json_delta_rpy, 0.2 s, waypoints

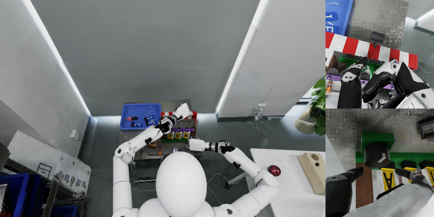R 473 -152 60, 64 22 -74, -22 97 10, 51, tips -5 97 215, -4 166 206, -15 117 145, -33 120 143, -51 125 142. L 614 -77 239, 40 -8 -91, 25 -95 19, 43, tips 86 94 177, 88 166 183, 74 120 126, 90 121 117, 107 125 111. Camera -59 52 1117, 62 -1 -78, -1 -100 0

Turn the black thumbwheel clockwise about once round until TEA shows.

{"right": {"position": {"x": -0.2, "y": 0.8, "z": 0.4}, "rotation": {"roll": 0.0, "pitch": -0.1, "yaw": 0.0}, "grip": 0.55, "thumb": {"thumb_x": 0.0, "thumb_y": 0.6, "thumb_z": -0.1}, "index": {"index_x": 0.0, "index_y": -0.4, "index_z": -0.1}}, "left": {"position": {"x": 17.7, "y": 10.5, "z": -17.9}, "rotation": {"roll": 8.1, "pitch": -8.4, "yaw": -8.1}, "grip": 0.48, "thumb": {"thumb_x": 0.0, "thumb_y": 0.7, "thumb_z": -0.1}, "index": {"index_x": -0.1, "index_y": -0.6, "index_z": -0.1}, "little": {"little_x": 0.0, "little_y": 0.0, "little_z": -0.1}}}
